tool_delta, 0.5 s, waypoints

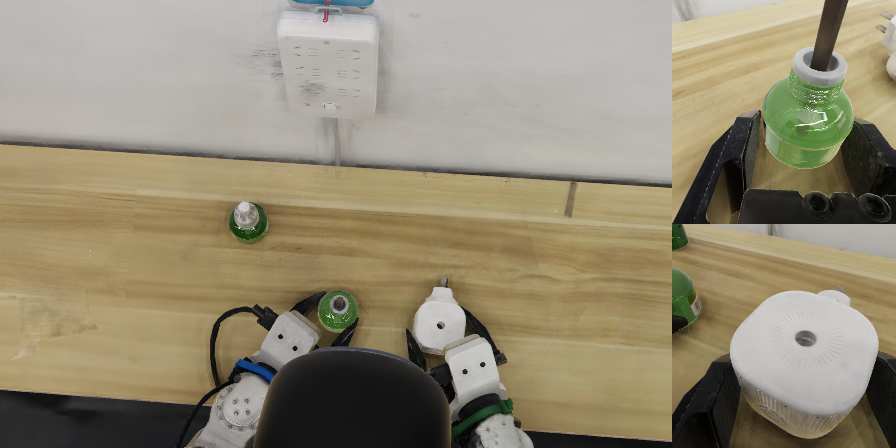R 115 1157 216, -35 35 87, 93 0 37, 61. L 0 1160 233, 59 37 72, 77 0 -64, 43. Camera 1175, 0 96 28, 100 0 0

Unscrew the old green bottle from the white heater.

R489491495504497499487 L493505497499498501488
